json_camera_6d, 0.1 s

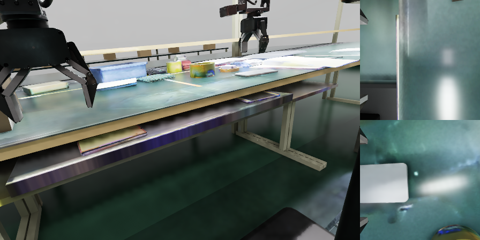R 271 -250 729, 8 93 36, -32 -32 89, 93. L -195 -9 307, 9 93 35, 86 -25 44, 90. Camera 126, -9 -93 -35
{"right": {"position": [0.271, -0.250, 0.729], "rotation": [-0.945, 0.189, -0.268, -0.317, -0.317, 0.894], "gripper": 0.093}, "left": {"position": [-0.195, -0.009, 0.307], "rotation": [-0.499, -0.261, 0.826, 0.862, -0.246, 0.443], "gripper": 0.090}}

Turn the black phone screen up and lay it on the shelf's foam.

{"right": {"position": [0.268, -0.248, 0.731], "rotation": [-0.939, 0.190, -0.287, -0.335, -0.309, 0.890], "gripper": 0.094}, "left": {"position": [-0.195, -0.009, 0.308], "rotation": [-0.499, -0.262, 0.826, 0.862, -0.246, 0.443], "gripper": 0.090}}
